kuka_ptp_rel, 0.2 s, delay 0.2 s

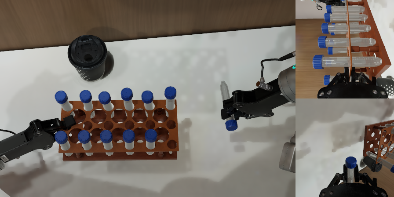R joints 122 34 -140 -69 7 -62 24, 512 -149 210, 6 56 -83, 9 82 56, 13. L joints -69 57 92 -74 30 -49 31, 527 150 199, 35 -94 0, 0 1 -100, 4. Camera 208 35 970, 42 -4 -91, -10 -100 0

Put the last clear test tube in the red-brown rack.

R: PTP_REL {A1 0.15, A2 0.42, A3 -1.83, A4 -0.44, A5 10.79, A6 1.40, A7 3.44}
R: GRIP(0.0)
L: GRIP(0.0)
